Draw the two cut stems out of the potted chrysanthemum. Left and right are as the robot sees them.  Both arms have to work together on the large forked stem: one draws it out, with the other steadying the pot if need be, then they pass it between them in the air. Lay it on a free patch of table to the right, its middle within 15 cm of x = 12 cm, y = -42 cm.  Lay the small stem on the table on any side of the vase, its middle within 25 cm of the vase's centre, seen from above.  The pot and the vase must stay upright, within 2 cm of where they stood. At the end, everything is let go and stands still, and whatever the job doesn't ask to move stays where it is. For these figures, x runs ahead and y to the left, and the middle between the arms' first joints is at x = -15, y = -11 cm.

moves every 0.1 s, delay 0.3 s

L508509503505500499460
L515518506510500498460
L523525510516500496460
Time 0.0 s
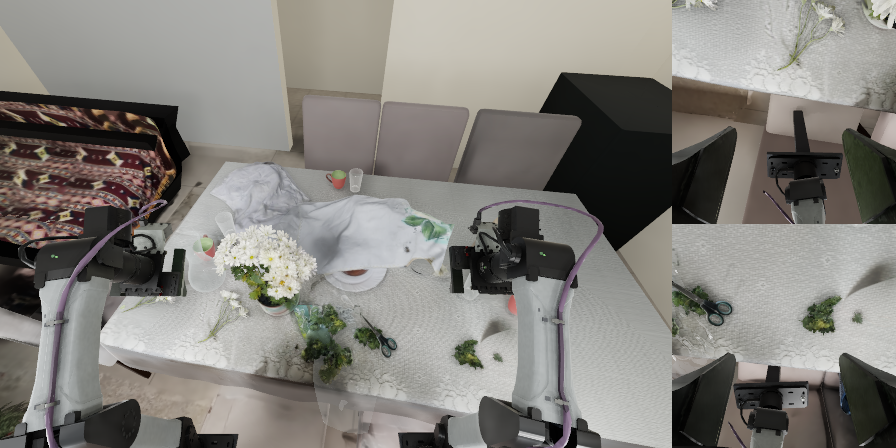C547 R580647334501588547600501497087 L400647332500589546600500501087

L528520516524500496481
L523509520524500496488
L523507525526499495500
L524510529527499494500
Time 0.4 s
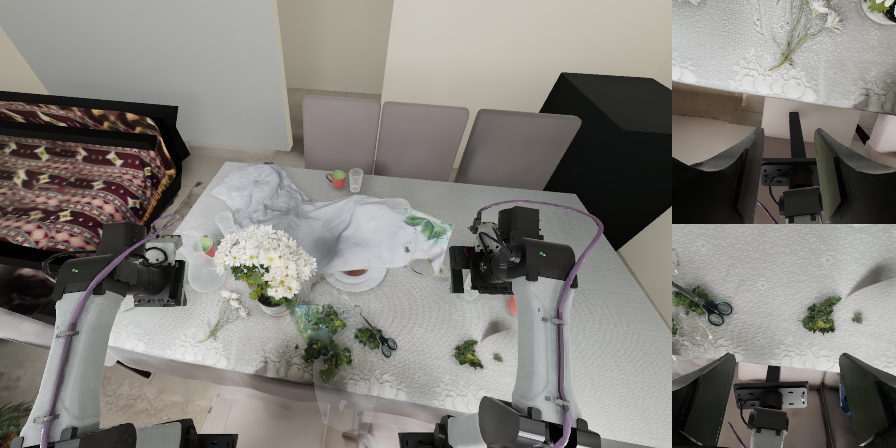C547 R580647334501588547600501497087 L404657330502588548600498500036

L523510524523499494500
L524508524525499494500
L524506528528499494500
L521505523524499495500
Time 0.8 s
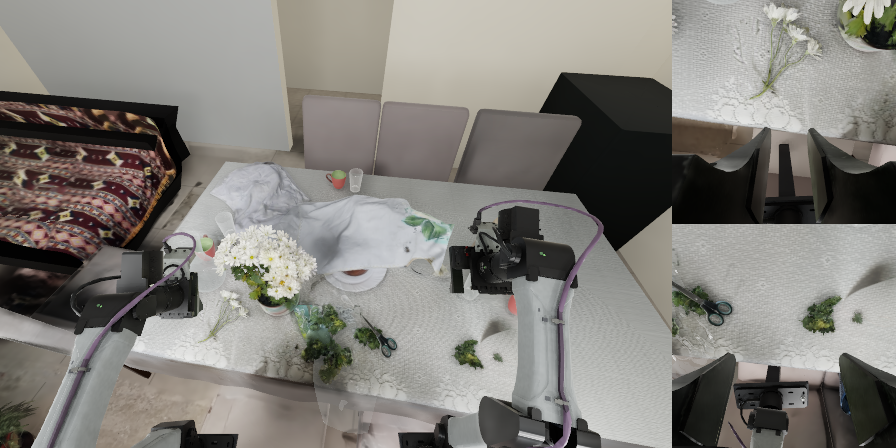C547 R580647334501588547600501497087 L413668332506578563600494498030

L521503525526498494500
L522502529529496494500
L518499524525496495500
L519497525527496494500
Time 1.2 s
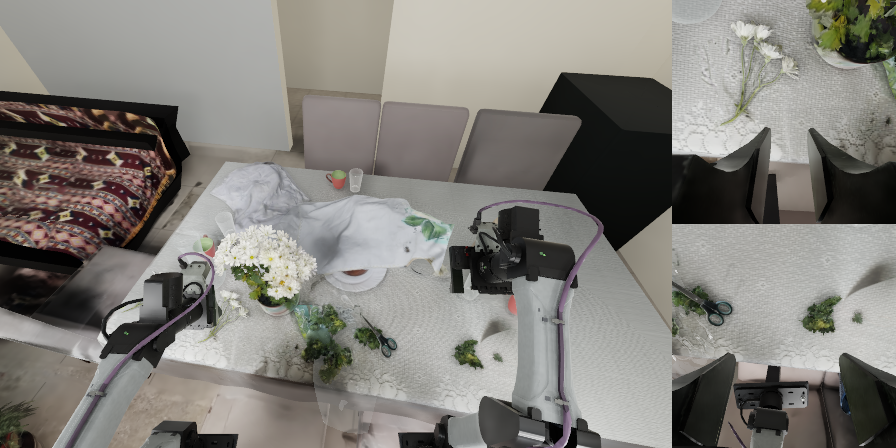C547 R580647334501588547600501497087 L420676335512566574599489494030

L519493529531495493500
L523498528533496491500
L524495529534495490500
L521487535535494489500
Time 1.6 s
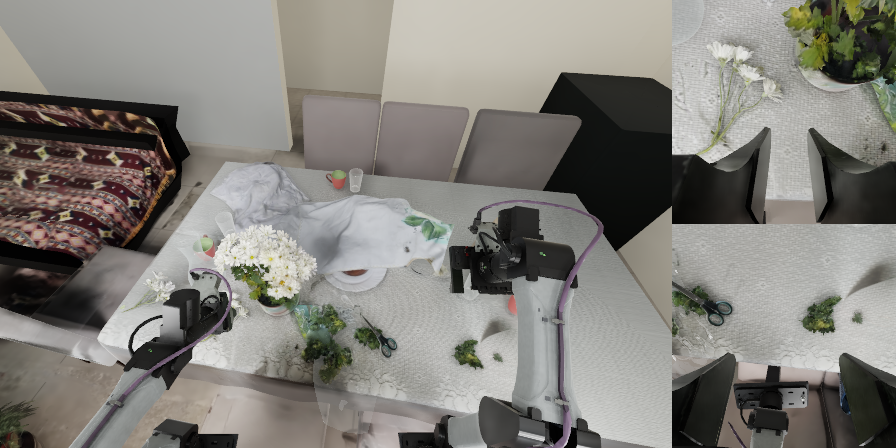C547 R580647334501588547600501497087 L426685338514555583599487492030

L519481536534494489500
L512472531530494490500
L509465529529495490500
L508464526527496490500
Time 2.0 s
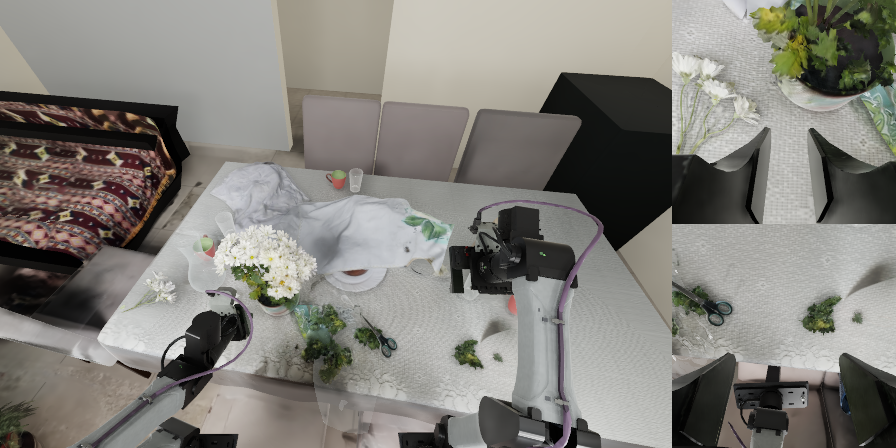C547 R580647334501588547600501497087 L435698343516537592598485489030

L508473521523497492500
L507477515519498493500
L506475513517498493500
L504475512515498494500
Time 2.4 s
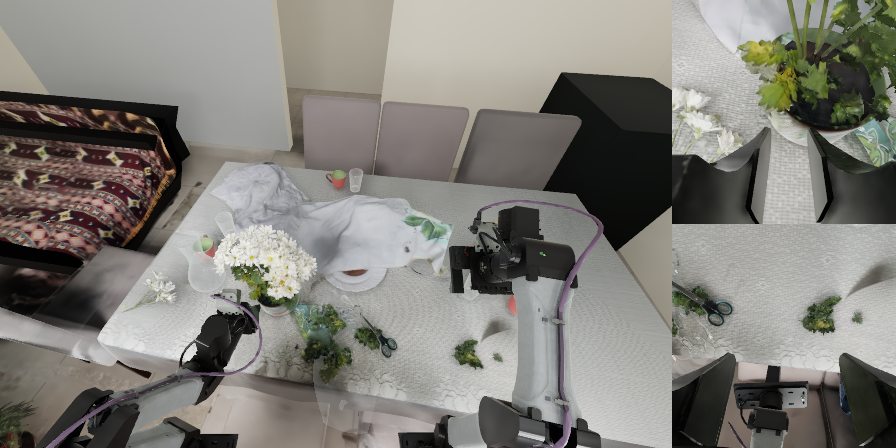C547 R580647334501588547600501497087 L438697349515521597598482488030

L504480511513498495500
L504483510511498495500
L504484509511499496500
L504482509511499496500
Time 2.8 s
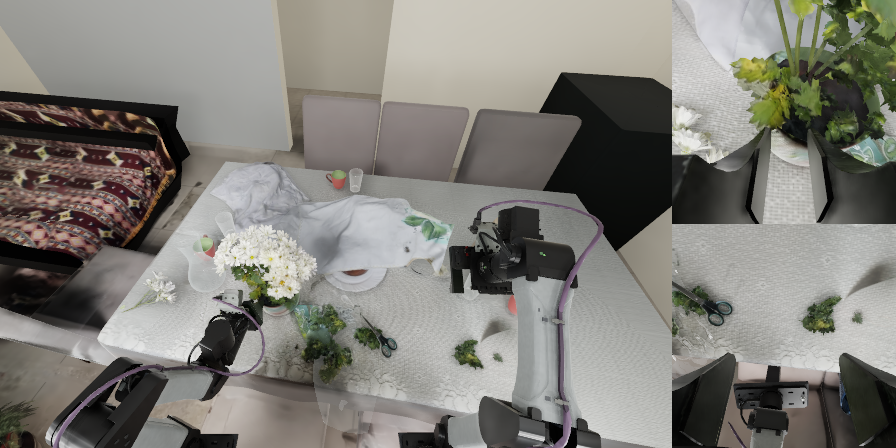C547 R580647334501588547600501497087 L439696352515512598597480488030

L503481508510499496500
L502481507509499496500
L502481506508499497500
L502484505507499497500
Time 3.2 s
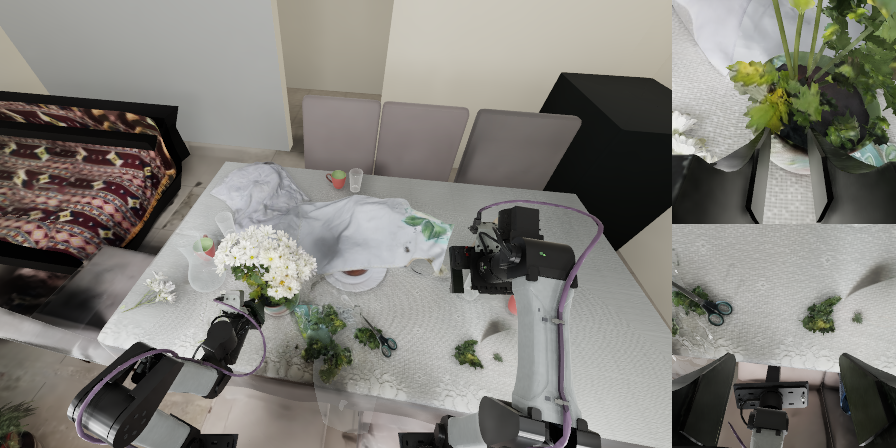C547 R580647334501588547600501497087 L440697354515509598597480487030

L502486505506499497500
L501486504505499498500
L501488504504499498500
L501490504504499498500
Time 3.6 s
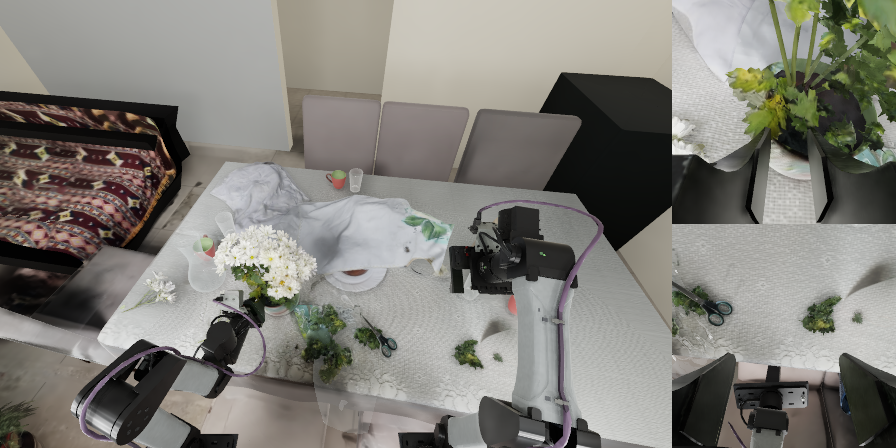C547 R580647334501588547600501497087 L440695354515506599597479487030

L502490503503500498500
L501494502
hold
hold
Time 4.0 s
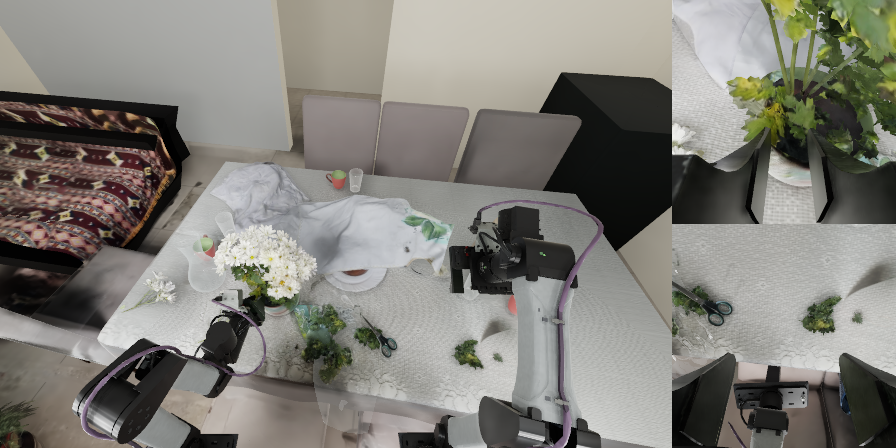C547 R580647334501588547600501497087 L440693355514502599597478487030

hold
L502500510
L503500519500499500500
L503503518
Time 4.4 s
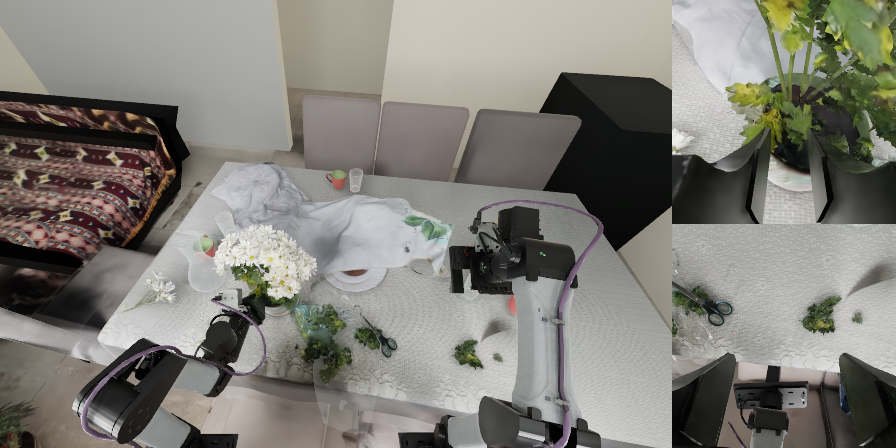C547 R580647334501588547600501497087 L440692355514501599597477487030

L501511516497499502500
L499513514496499502500
L499511516496499502500
L498512515496499502500
